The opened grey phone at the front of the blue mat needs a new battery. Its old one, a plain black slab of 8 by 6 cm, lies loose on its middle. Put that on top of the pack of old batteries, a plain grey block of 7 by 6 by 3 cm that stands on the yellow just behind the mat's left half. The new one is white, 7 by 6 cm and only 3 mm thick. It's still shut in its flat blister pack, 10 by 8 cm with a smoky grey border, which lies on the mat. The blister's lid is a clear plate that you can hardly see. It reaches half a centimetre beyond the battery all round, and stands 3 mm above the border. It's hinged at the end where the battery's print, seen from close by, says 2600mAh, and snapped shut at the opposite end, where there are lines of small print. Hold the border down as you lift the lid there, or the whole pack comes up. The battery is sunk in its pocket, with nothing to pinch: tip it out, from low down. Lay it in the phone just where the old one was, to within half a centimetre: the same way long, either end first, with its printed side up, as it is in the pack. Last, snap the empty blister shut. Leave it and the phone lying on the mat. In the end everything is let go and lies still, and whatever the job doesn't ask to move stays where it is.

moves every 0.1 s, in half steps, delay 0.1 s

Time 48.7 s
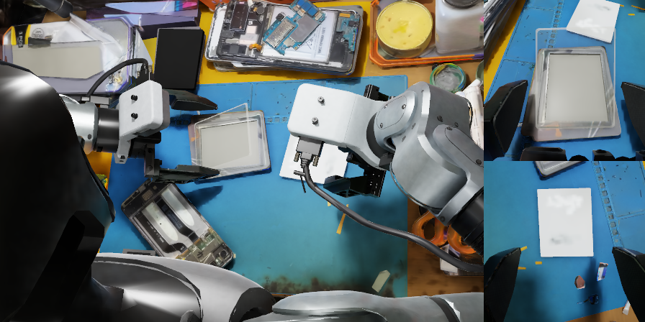C567 R484672309450585517534501594069e530627263 L451674317584555501502498400076e393647274

R498512502499498494500 L493470495501492492500
R497508506 L493468495501492492500
R499506508501500494500 L493472495501492492500
R499504508 L494474497499494492500
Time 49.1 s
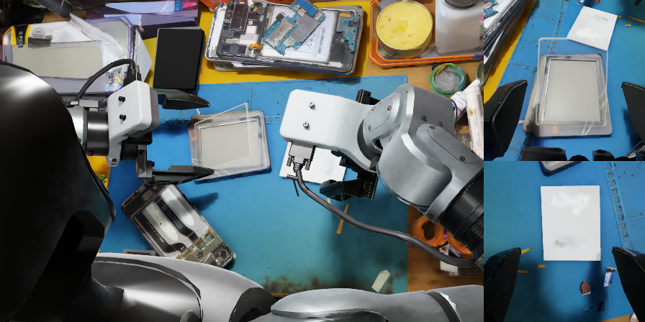C567 R483675309452587514533502595069e529628265 L450670316585552505507499400077e392647271

R499504508 L496476497499494494500
R501504508 L495480495499496494500
R501502508503498496500 L497486494
R499502508503498496500 L495488495499496496500
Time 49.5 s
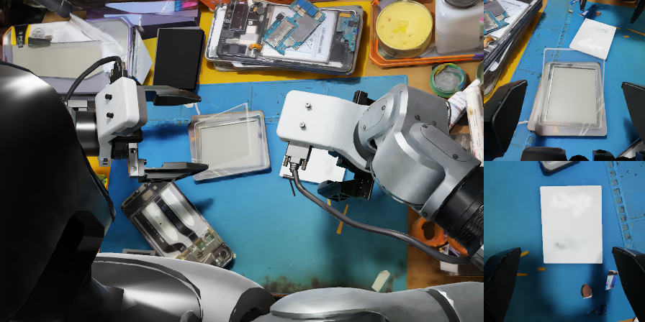C567 R483676309453587514533503594069e528629266 L449666316587549508510499400077e391646270

R497502508 L493488493499494494500
R499504508 L491488493499494494500
R501502508 L493488493499496494500
R499502510503498496500 L495488493499496494500
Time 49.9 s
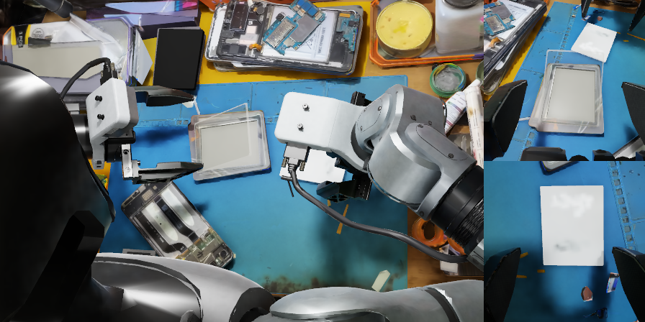C567 R482677309454588513532503595069e528629266 L448664316588547512513499401077e391646268

R499500510 L495490493499496494500
R499502508 L495490495499496494500
R501502506 L497490494499496494500
R499502506 L497490492
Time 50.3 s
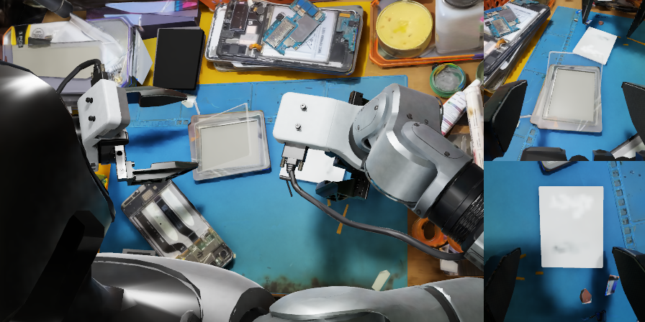C567 R482677309454588513532502595069e527629267 L447663316588545514516500401077e390646266

R499502508 L497492492499498496500
R499502508501500496500 L497492492499498496500
R501502508 L495492493499496494500
R501500508 L497490492499496494500
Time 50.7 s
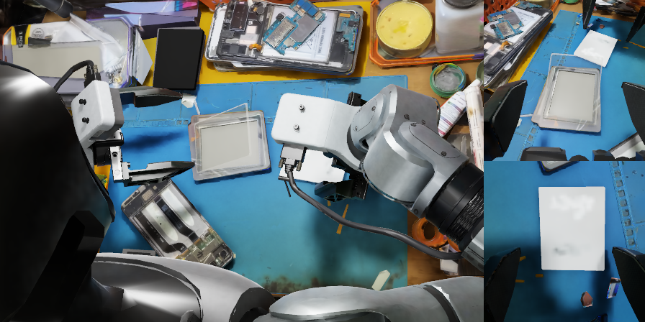C567 R482678309455588513532503595069e527630267 L446662316589543516518500402077e390646265

R501502508 L497490492499496494500
R499500508 L497490494499498494500
R499500508 L497494494
R499498508 L499498494
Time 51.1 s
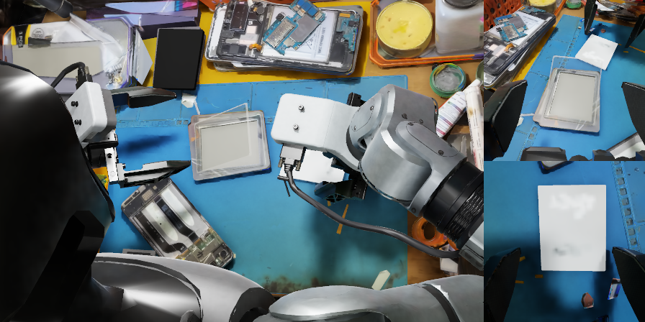C567 R482679309455589512532503595069e527630268 L445660316589541519520500402077e390646263

R501498508 L501500492
R501498508 L501502492
R501496508 L501502492
R501498506 L501500494
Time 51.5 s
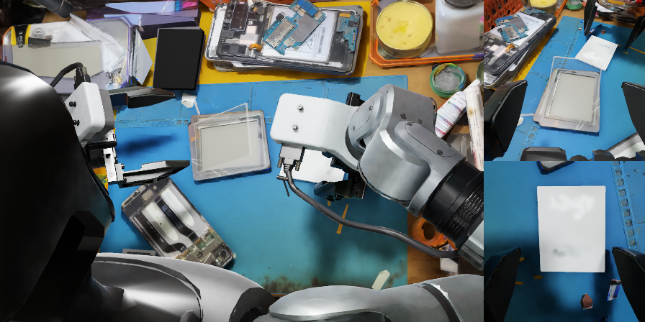C567 R482679310456589513532502595069e527630268 L445660316589541519521500402077e390646263

hold
hold
hold
hold
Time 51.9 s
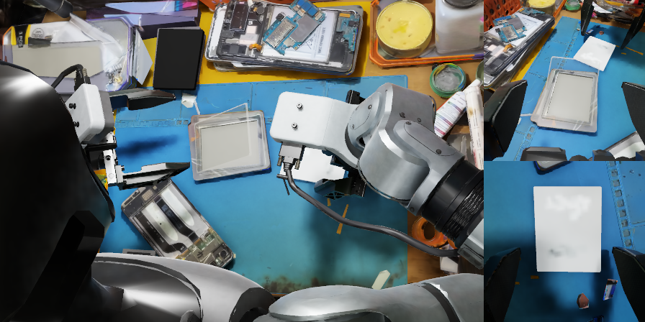C567 R482678310456589513532501595069e526630268 L445660315590540519521499402077e390646263

R498502500
R498506500
R498508500
R500508502
R500510500
R500510500
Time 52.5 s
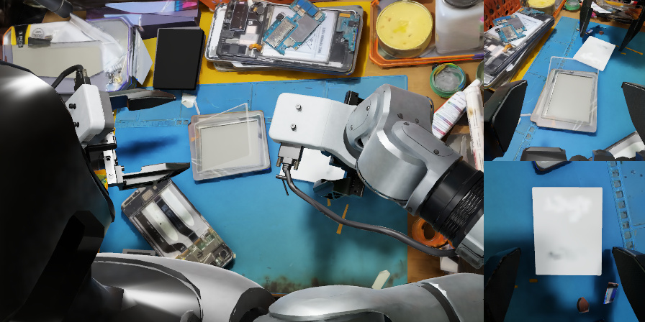C567 R481679311456589514532501595069e526630268 L445660315590540518520499402077e390646263

R500508498
R500508498
R500508498
R500508498
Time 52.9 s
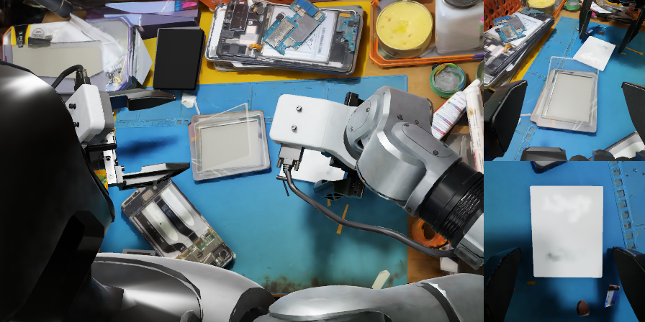C567 R481681311456589514532501595069e526631268 L445660315590540519520499402077e390646263

R500508498
R500508498
R500500500
R500500500
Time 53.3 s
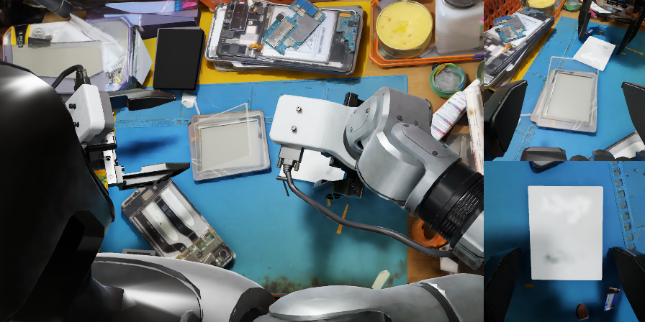C567 R481681311456589514531500595069e526631268 L445660315590540518520499402077e390646263

hold
hold
hold
hold
R500500498500500500474
